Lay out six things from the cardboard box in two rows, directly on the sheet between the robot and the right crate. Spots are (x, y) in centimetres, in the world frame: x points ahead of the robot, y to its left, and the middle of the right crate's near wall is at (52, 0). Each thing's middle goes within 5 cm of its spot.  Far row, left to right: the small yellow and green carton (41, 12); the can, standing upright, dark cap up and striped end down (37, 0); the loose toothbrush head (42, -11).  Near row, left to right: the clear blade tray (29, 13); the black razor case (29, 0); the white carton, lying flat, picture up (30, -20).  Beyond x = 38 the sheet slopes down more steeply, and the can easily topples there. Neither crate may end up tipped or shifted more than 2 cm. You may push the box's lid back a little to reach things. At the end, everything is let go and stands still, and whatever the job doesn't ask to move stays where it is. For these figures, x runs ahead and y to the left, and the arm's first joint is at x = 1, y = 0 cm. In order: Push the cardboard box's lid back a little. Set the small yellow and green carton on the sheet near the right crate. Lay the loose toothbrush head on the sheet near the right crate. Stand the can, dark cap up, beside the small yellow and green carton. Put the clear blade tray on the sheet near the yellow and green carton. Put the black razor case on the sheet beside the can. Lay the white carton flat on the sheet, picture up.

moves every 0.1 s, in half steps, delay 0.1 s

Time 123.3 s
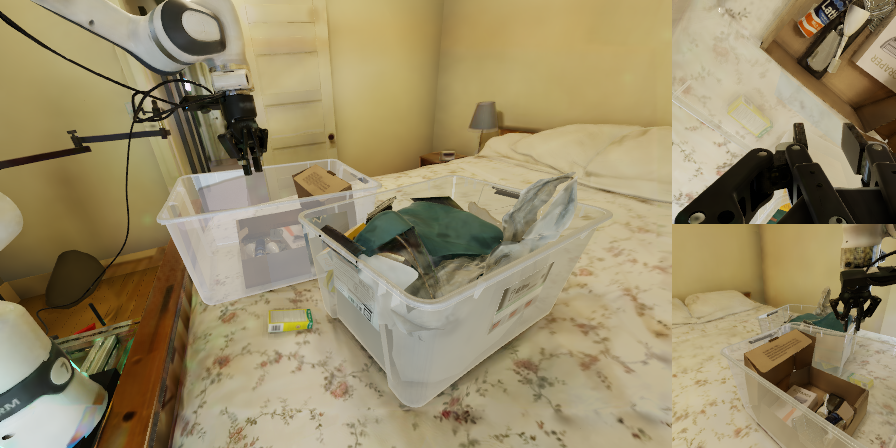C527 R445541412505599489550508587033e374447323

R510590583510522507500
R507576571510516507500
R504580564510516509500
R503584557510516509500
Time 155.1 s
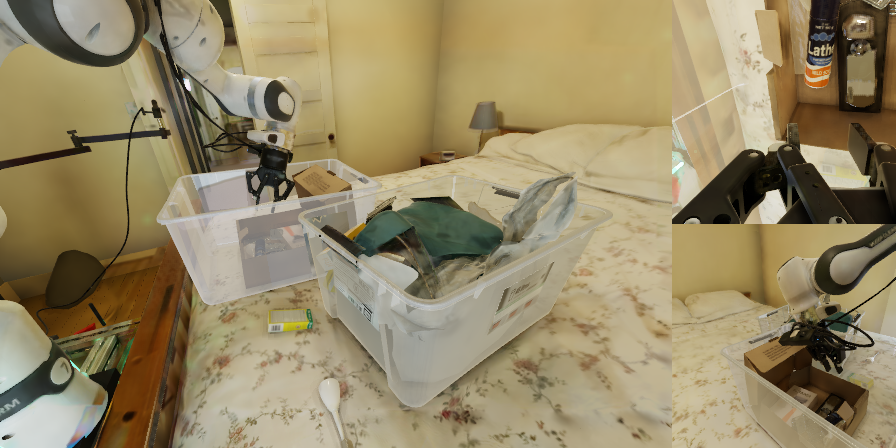C527 R442574425470589467589539522042e420469343

R482562495498500505500
R482556495
R485546496
R486540498
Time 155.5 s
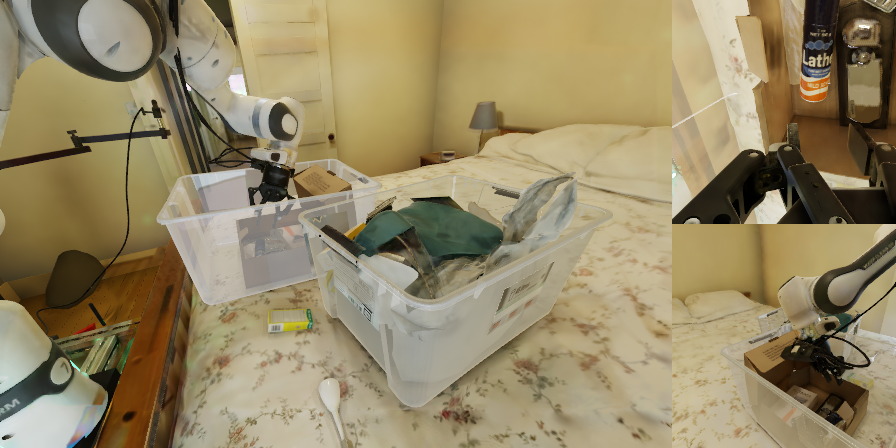C527 R440585424468588466589540521042e423472346

R486532498500500504500
R486526498
R487520499
R488516499
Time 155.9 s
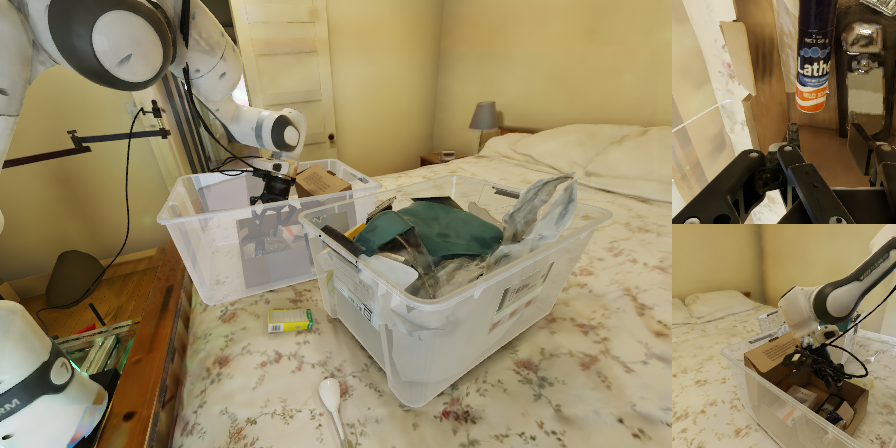C527 R440591423467588466589541521042e424474347

R488514499
R488512499
R488512499
R488508499
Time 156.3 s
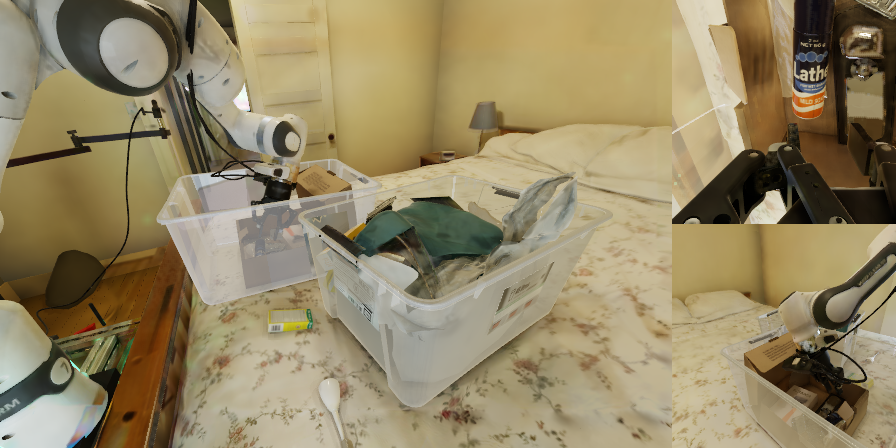C527 R440594423467588466589542520042e425476347

R488502499
R489496500
R489494500
R489492500
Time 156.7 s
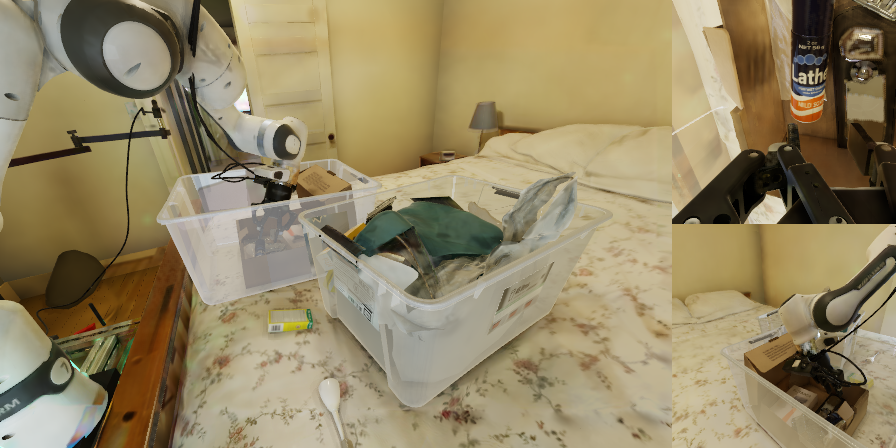C527 R440595423466588465588542520042e426476348

R491492500
R491492500
R493492499
R495492498
R495492498
R495492498
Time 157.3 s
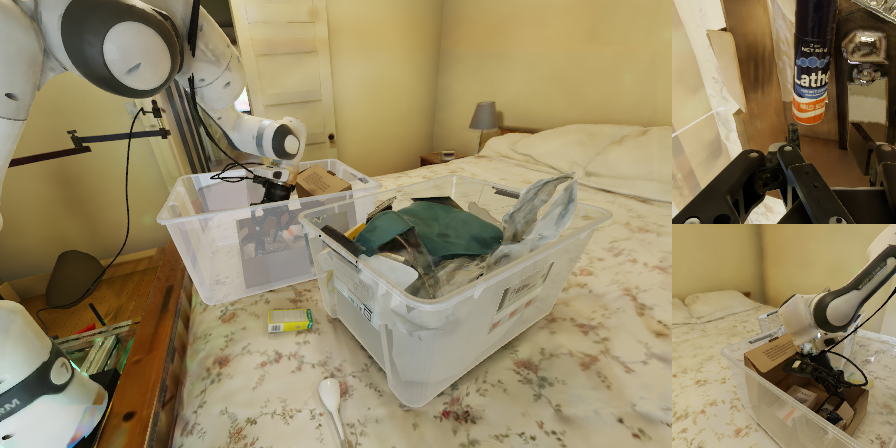C527 R439595423467588465588542521042e425476348

R495494498
R497496499
hold
hold
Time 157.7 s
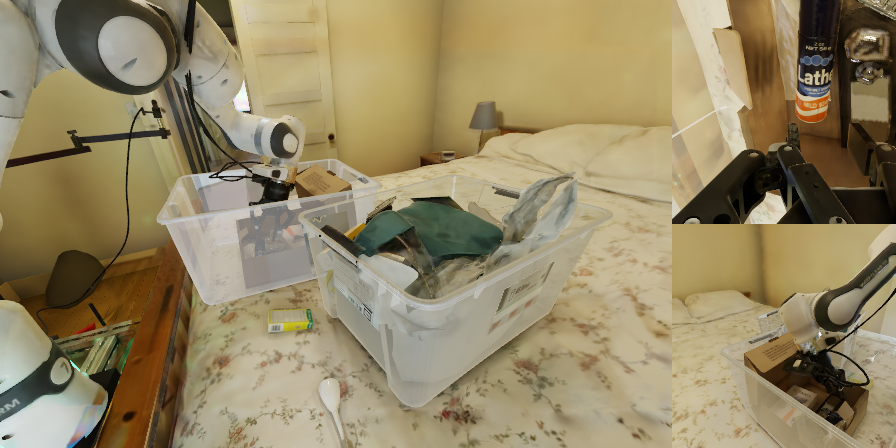C527 R438594423467588465589542521042e425475348

hold
hold
R494528487499498503500
R486554478
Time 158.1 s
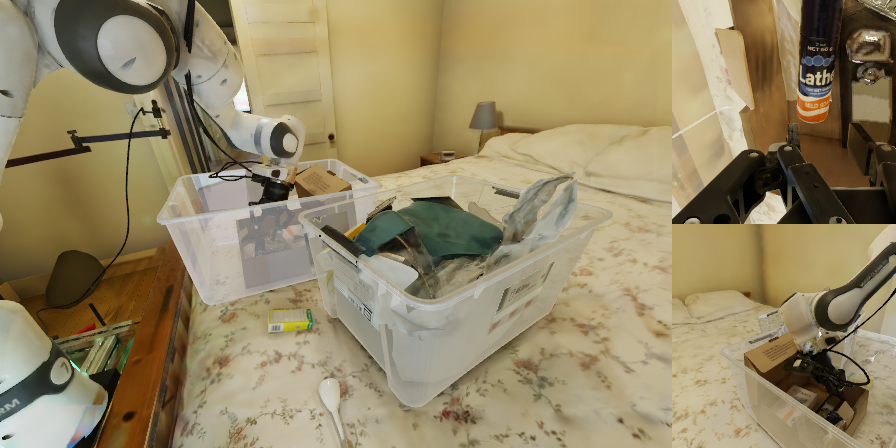C527 R438594423467588466588542521042e425475348

R481570471499496503500
R478574475
R479568483
R484558489
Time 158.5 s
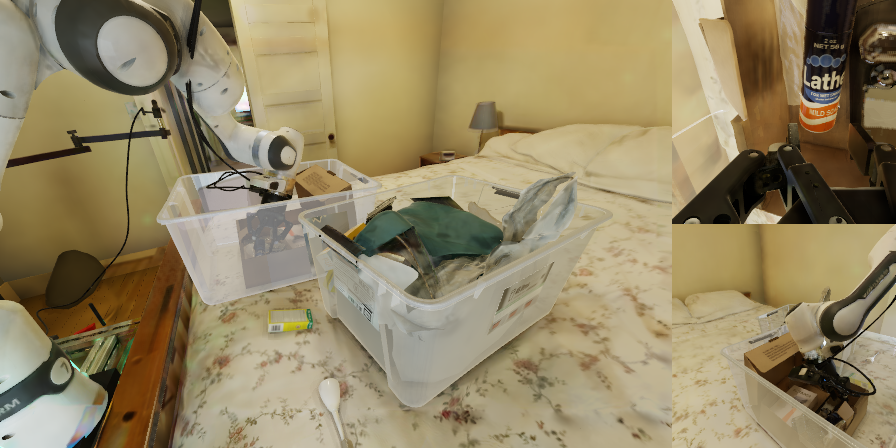C527 R435602419466587465588543522042e425476348

R489548494
R496534500
R497530503
R498528505
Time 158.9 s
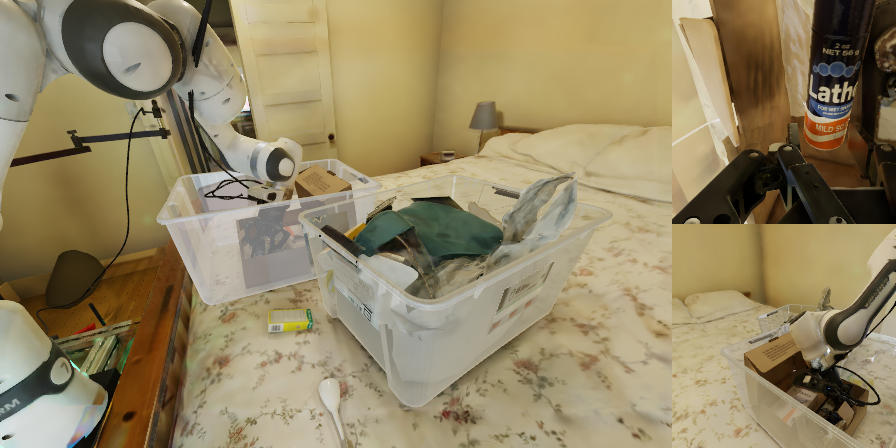C527 R433608417464587466587544521042e426477348

R498530505
R498528505
R497530503
R495530504
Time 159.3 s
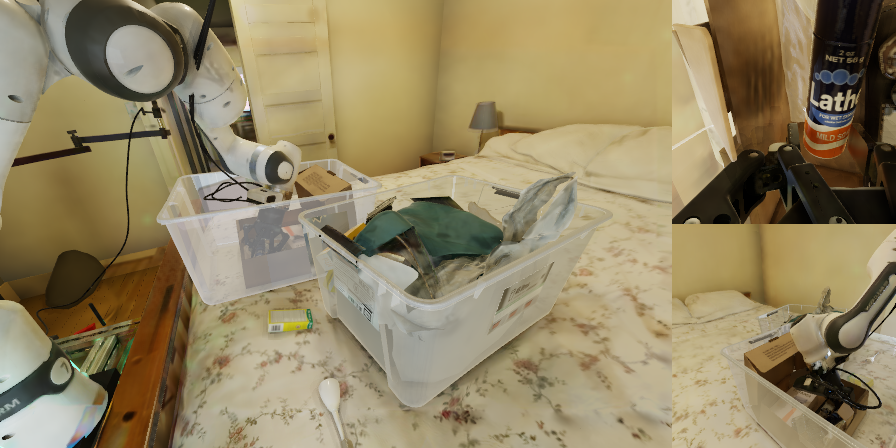C527 R432610417464587466587544522042e426478349

R497530503
R500524504
R502520505
R504516505
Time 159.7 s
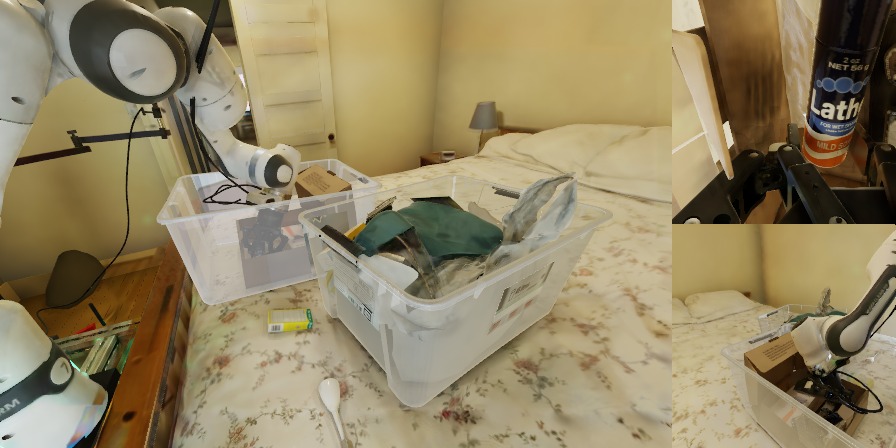C527 R431611417464587466587544522042e427478349

R504516505
R504516505
R503514507
R503510507
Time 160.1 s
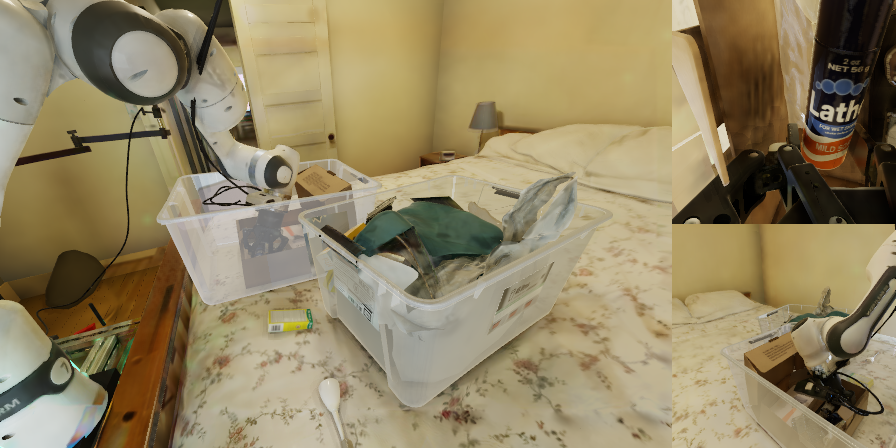C527 R431612417465587465587544523042e427479349

R503504507
R505500507
R504498505
hold
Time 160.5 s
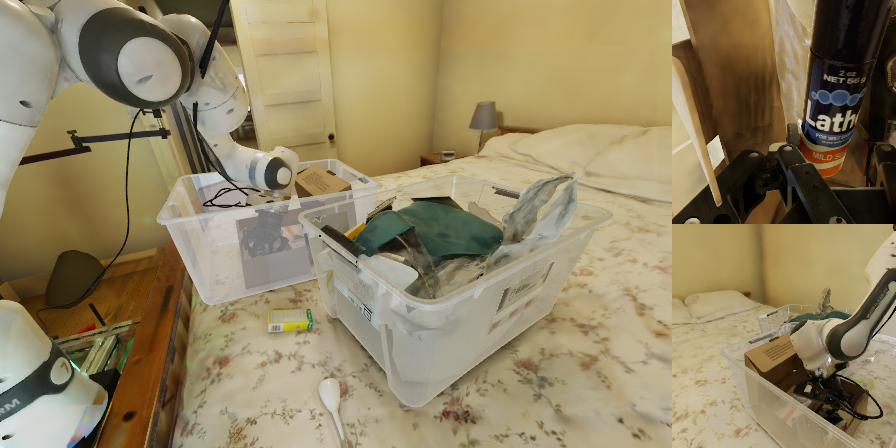C527 R431614418466587465587543523042e427480350

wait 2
R498498496
R498498496
R498498496
R498498496
R498498496
hold
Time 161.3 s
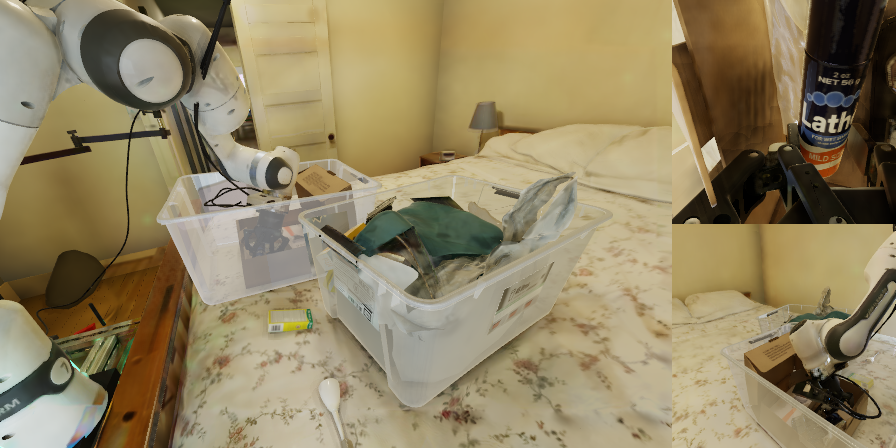C527 R431614418466587465588543523042e427480350

hold
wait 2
R500498500500500500460
R500498500500500500460
R500498500500500500462
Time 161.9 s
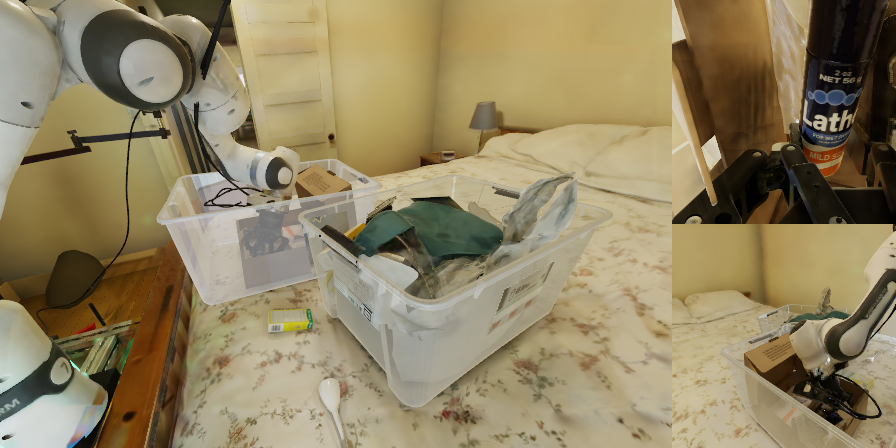C527 R431613418466587464587543522036e427480350

R500500500500500500466
R500500500500500500466
R500500500500500500466
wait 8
R507486501
R516472502
R527444501
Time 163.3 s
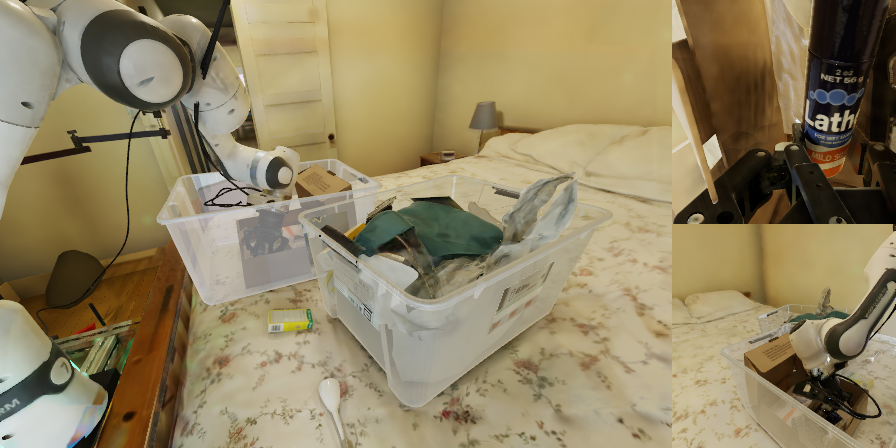C527 R432613418466587464587543522034e427480350

R536418502
R539390500
R539370500
R525398498504498505490
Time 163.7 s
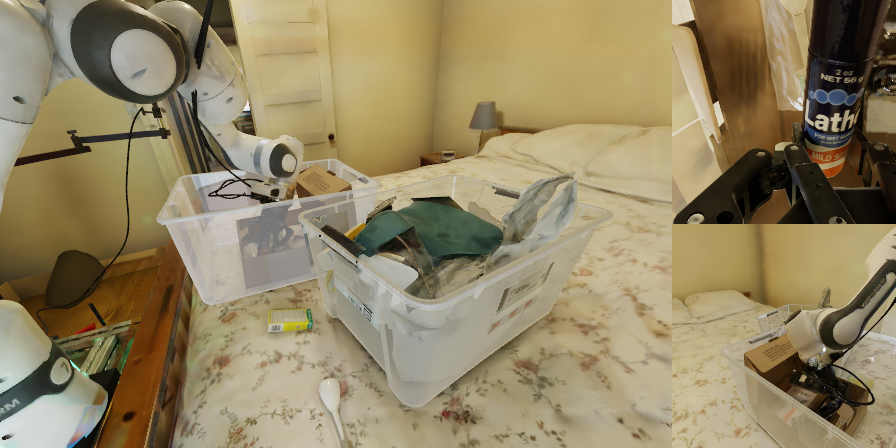C527 R436606419468587463588542521034e426478350

R511432495504498505490
R497466493505498507490
R490488491503500507490
R488494492503500507490
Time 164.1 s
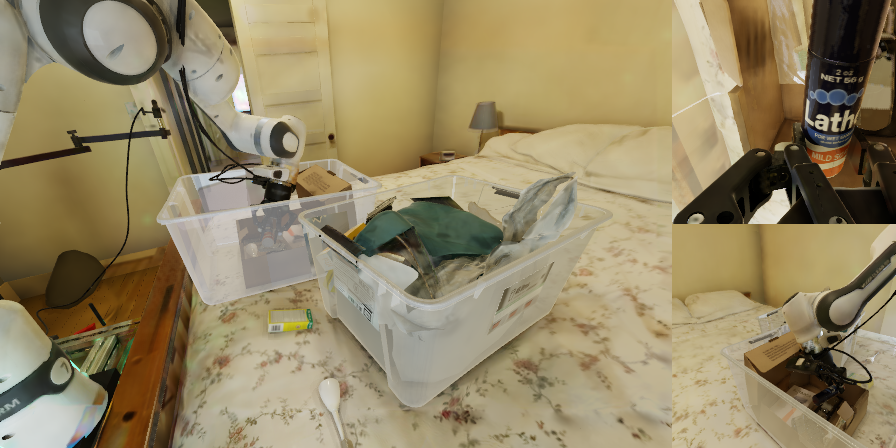C527 R441594419469588463589541522034e423473347

R488494492503500507490
R490494491502500505490
R493494494
R496492495
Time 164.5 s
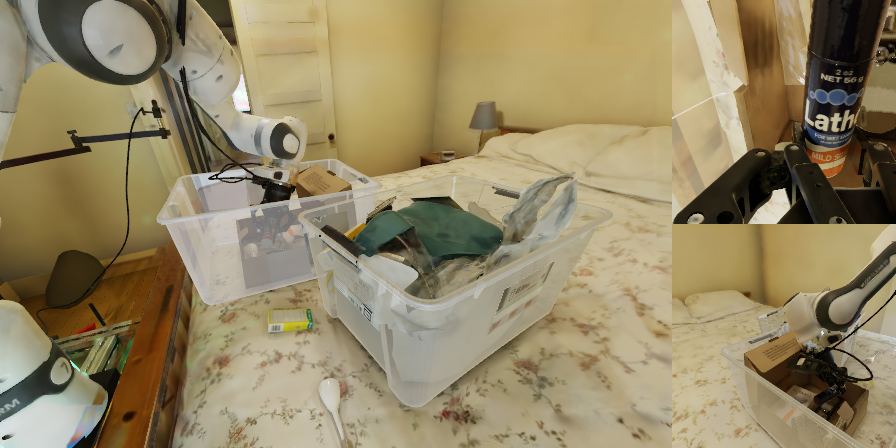C527 R440594419466587464587543522034e423473347

R497494497
R497494499
hold
hold
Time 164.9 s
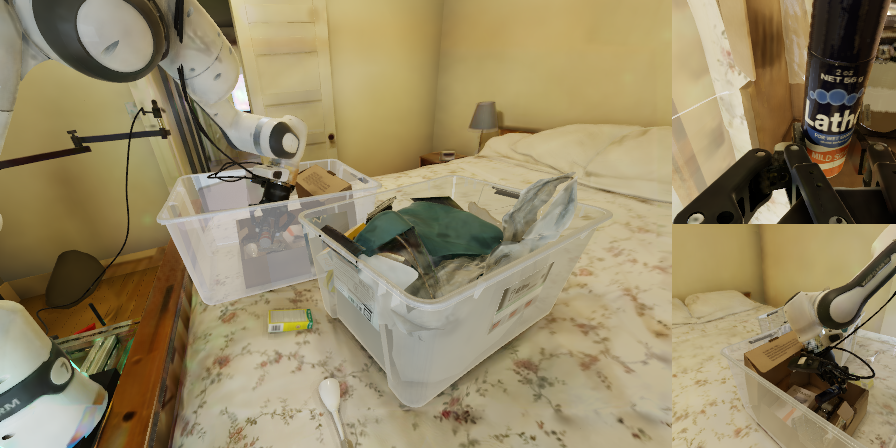C527 R439593418466587464587543523034e423473346

hold
R503504501
R503504501
R503504503
R503504503
R503504503
R503504503
R508454499508504499490
R514406496516508497490
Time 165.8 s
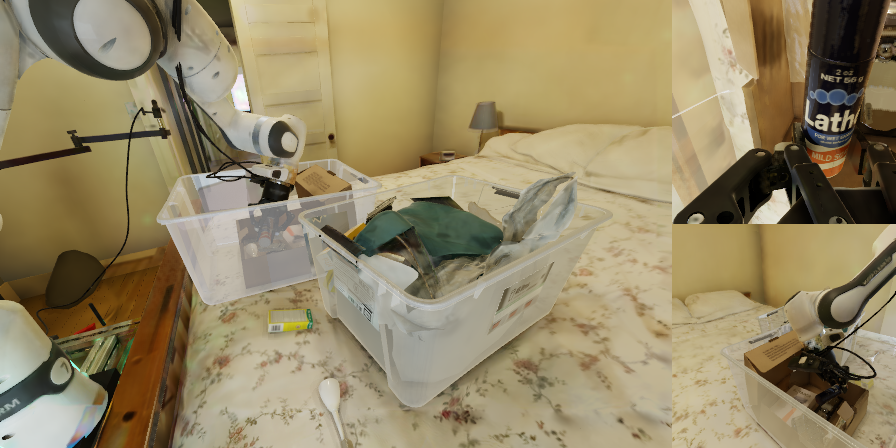C527 R439593418466587465587543523034e422471345

R518362492523510497490
R519332483528510494490
R516324476527508492490
R510326467525508493490
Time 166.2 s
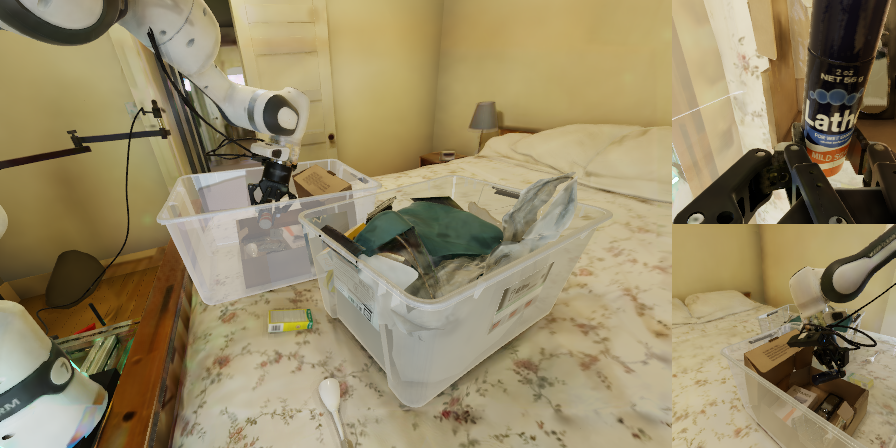C527 R443576420464590477589541522034e416463338

R509334455525508493490
R506342445526510495490
R509360422530512493490
R512376403533514494490
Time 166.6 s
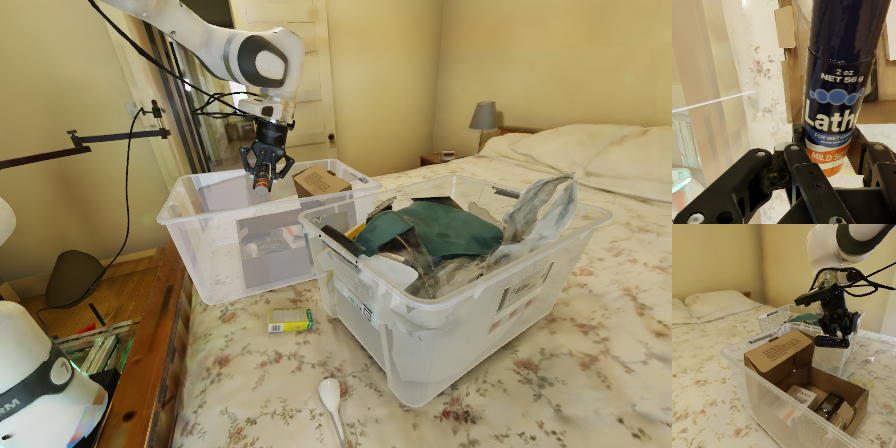C527 R446550416465594494591535522034e400452328

R511410390534514494490
R507438386536516493490
R500464400530514493490
R499484404529514492490
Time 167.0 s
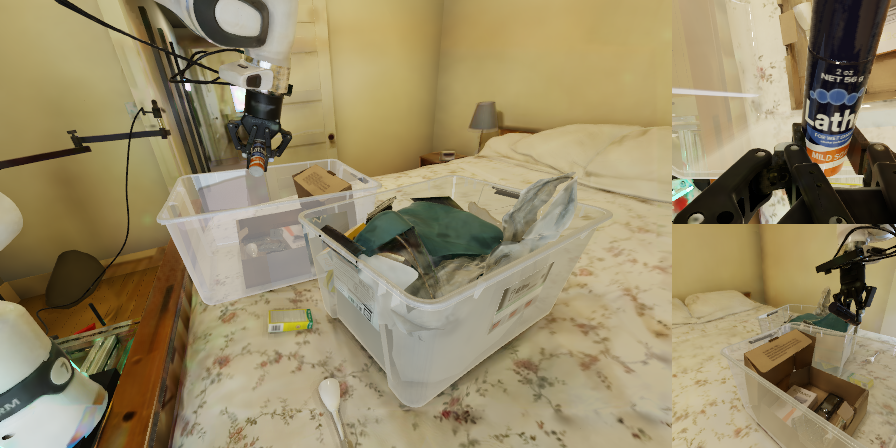C527 R449536405467594512593530521034e382447321

R503496407529514492490
R506500405531514491490
R509508400534516492490
R510514399534516492490
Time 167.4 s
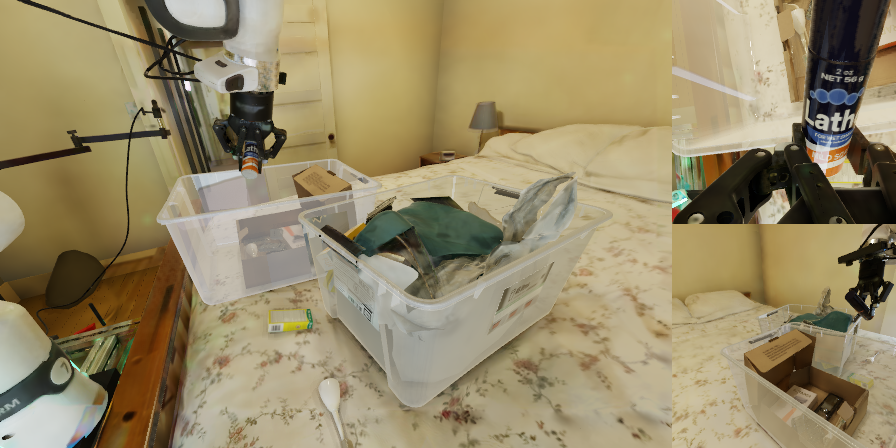C527 R450533390470590530595525519034e366446315

R509520400533516490490
R505518426523512492490
R504526430523512492490
R505530432525512493490
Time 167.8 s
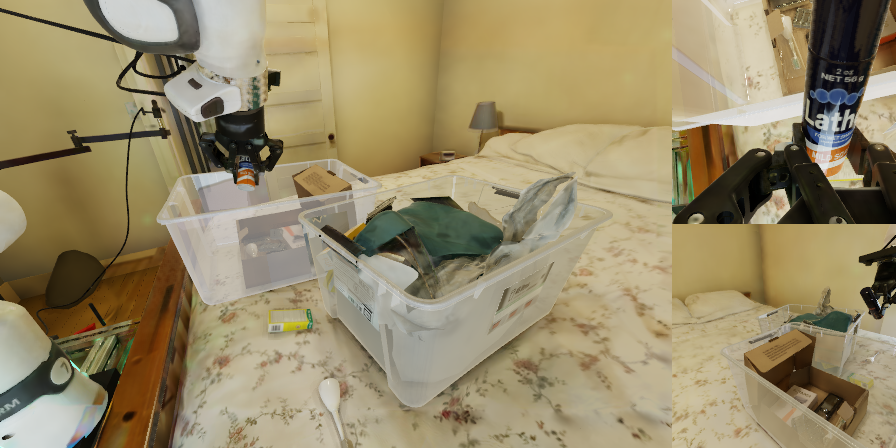C527 R452535376475585547597520515034e356448311

R508536429530514493490
R510548423531514495490
R510558423528514494490
R512566427526514495490
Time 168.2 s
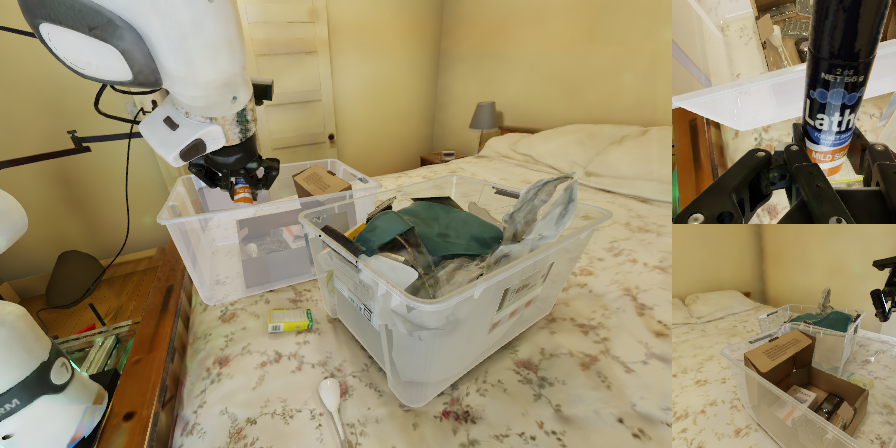C527 R453540365480577560598515512034e353448309

R509550450518510496490
R507558457516508497490
R512566462515508500490
R515582459517508499490
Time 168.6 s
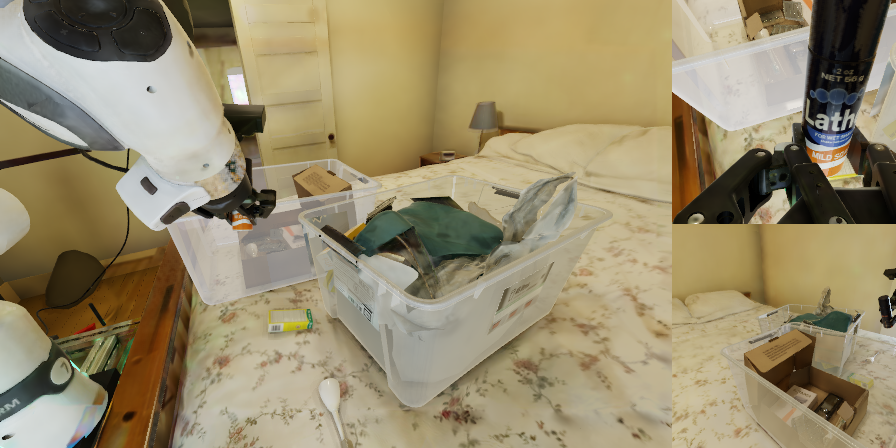C527 R453548357486570570599512508034e355448308

R513574464513506501490
R513582466514506502490
R513588470514506502490
R515596469516508502490
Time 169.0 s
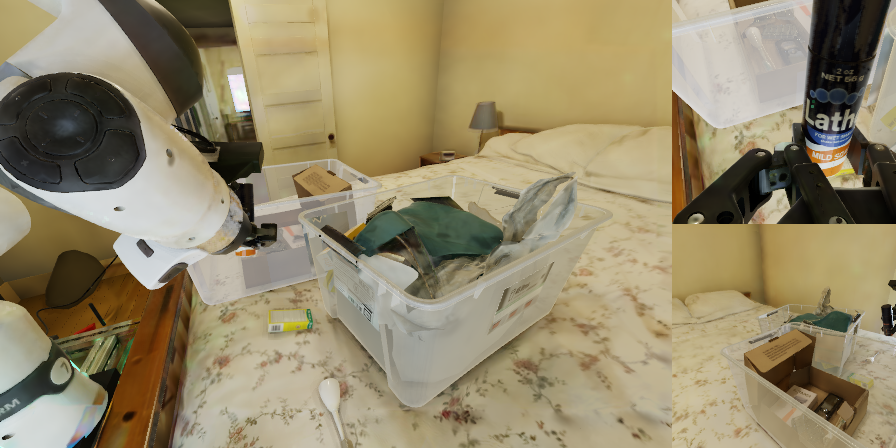C527 R454558352490564576599510505034e362447307

R513584475512506501490
R512590473512506501490
R513592475513504501490
R512600473516506502490
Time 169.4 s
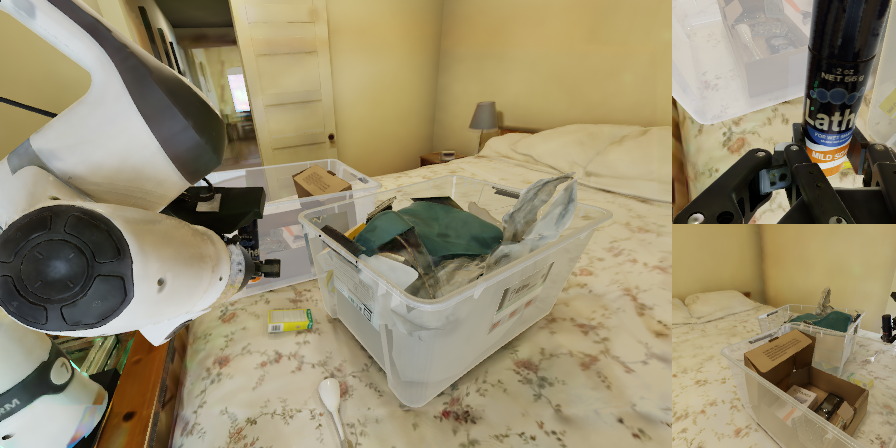C527 R455569348494558581600508502034e375446305

R511588475512504503490
R512594473512504503490
R517596473514504502490
R519600474518504501490
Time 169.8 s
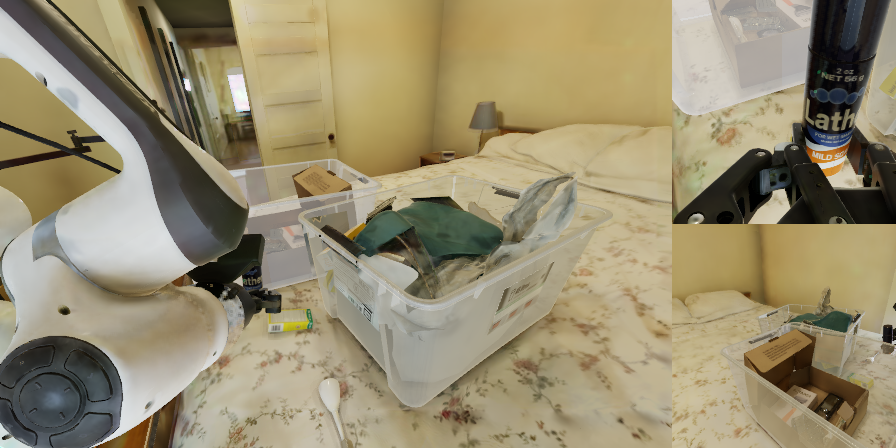C527 R455581345498553585600507498034e390447304

R515586478517502504490
R512590484517500504490
R512594488517500504490
R511596491514500502490
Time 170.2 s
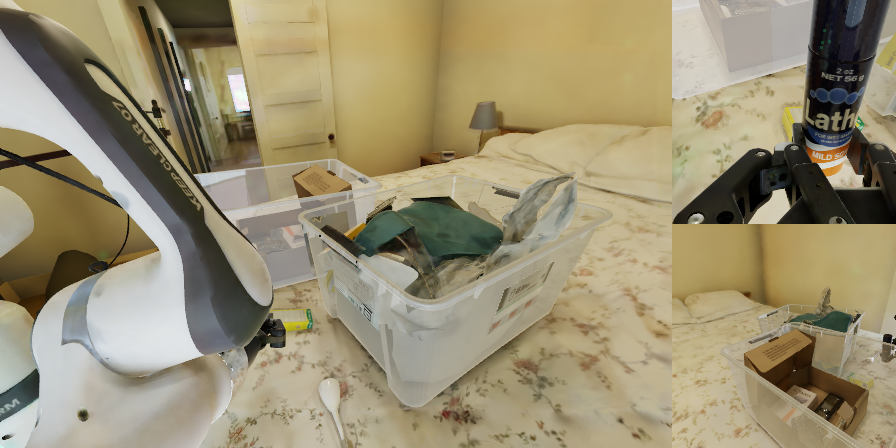C527 R456593342501548588600506496034e407453303

R505594498512500503490
R503586503511498504490
R502574510509498505490
R504560514508496503490
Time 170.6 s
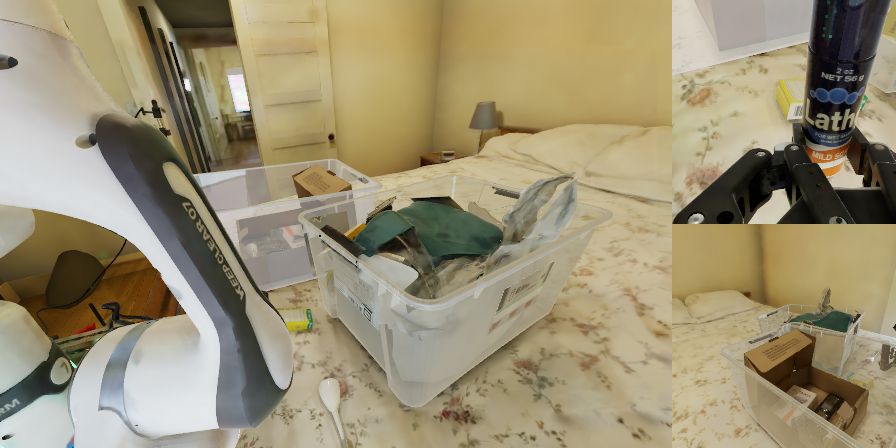C527 R457605340502545589600506494034e422461301

R504548514508496503490
R504538514508496503490
R503532512506498504490
R501528513506498504490
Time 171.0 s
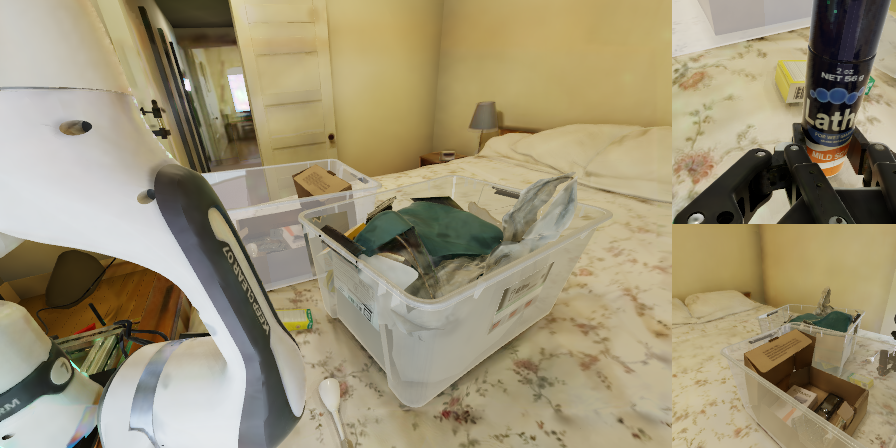C527 R457612341501545589600507495034e429466301

R500522511506498504490
R500520511505498502490
R500520511505498502490
R500518509505498502490
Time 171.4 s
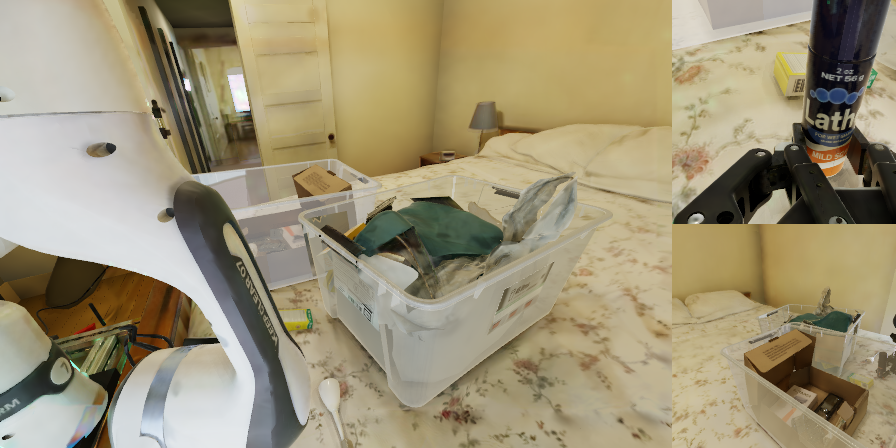C527 R457614341501545589600507495034e431469301

R498518510505498502490
R500514509505498502516
R500512509506498504516
R500508509506498504516
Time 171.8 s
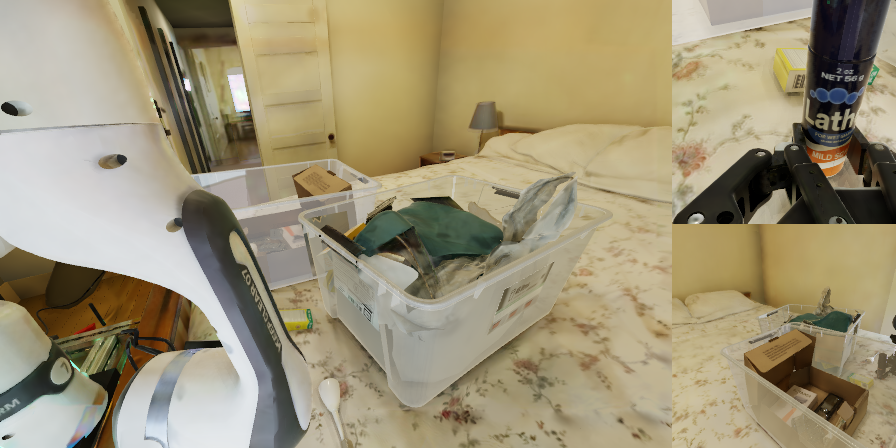C527 R457616341501545589600507495038e433470301

R500506509506498504509
R497506508506498504500
R497506508506498504500
R496506506
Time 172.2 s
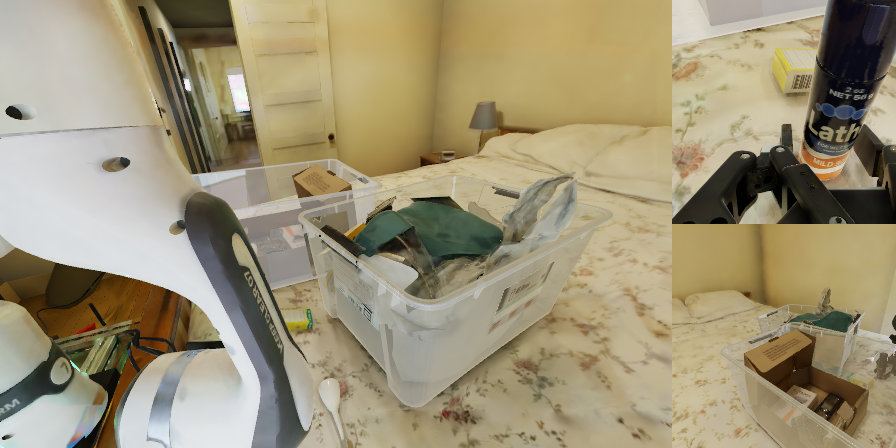C527 R457616342501544590600507495050e433470301

R497506503
R496504502
hold
hold
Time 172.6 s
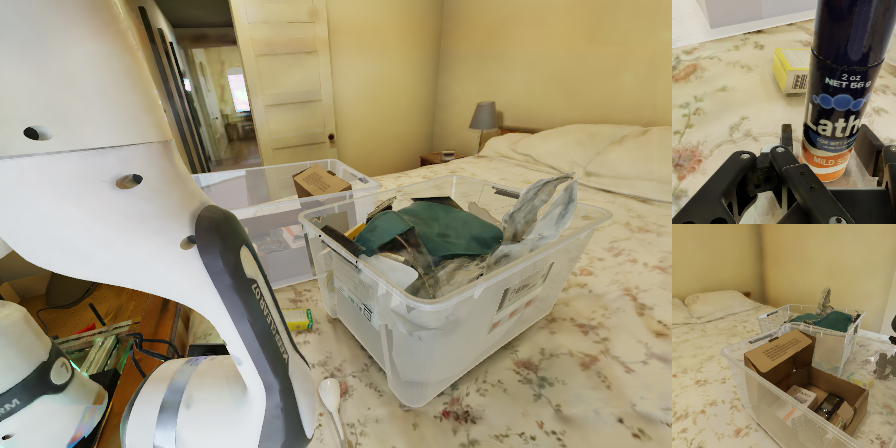C527 R457617343501542591600508495050e435472300

R497496499
R499496498
R499496498
R499496498
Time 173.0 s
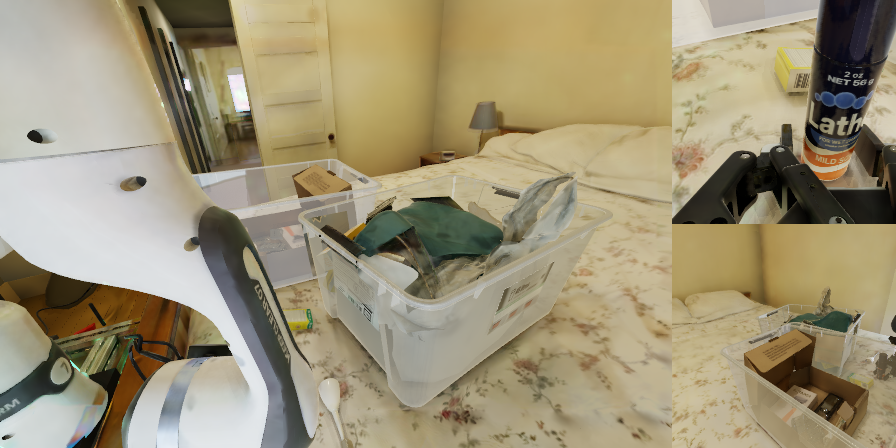C527 R457617343500542591600508496050e435472300

R500496500
R500496500
R500496500
R500496500
R500496500
R500496500
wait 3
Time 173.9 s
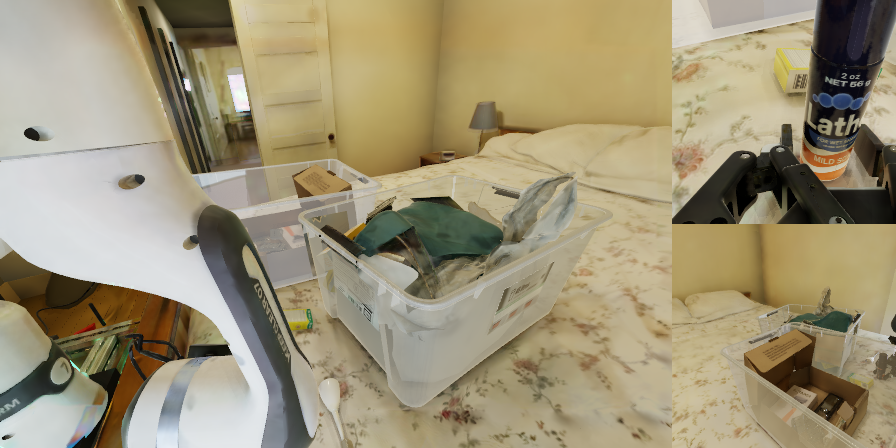C527 R457617343500542591600508496050e435472300

hold
hold
hold
hold
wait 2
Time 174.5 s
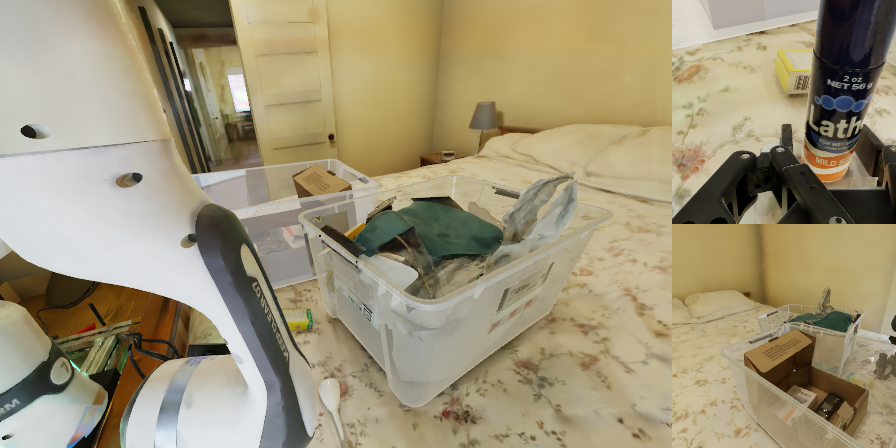C527 R457616343500542591600508496050e434472300

hold
R500478480499500498518
R500454461499500498518
R503422446500502500515
R506394443500504500506
